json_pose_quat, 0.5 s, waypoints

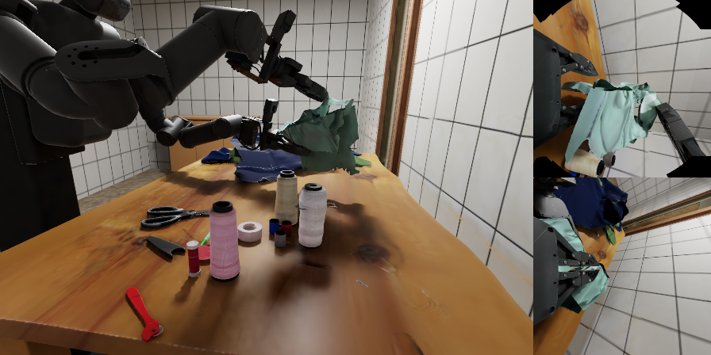R 645 71 300, 76 51 -41, 55 -83 0, 9. L 628 140 137, 87 -46 -17, -47 -88 -1, 64. Camera 568 -727 296, -9 96 -28, 100 10 1
{"right": {"position": [0.645, 0.071, 0.300], "rotation": [0.157, -0.803, -0.243, -0.521], "gripper": 0.009}, "left": {"position": [0.628, 0.140, 0.137], "rotation": [0.152, 0.743, -0.188, 0.624], "gripper": 0.064}}

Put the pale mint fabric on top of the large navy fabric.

{"right": {"gripper": 0.000}, "left": {"position": [0.628, 0.140, 0.135], "rotation": [0.155, 0.742, -0.186, 0.625], "gripper": 0.023}}
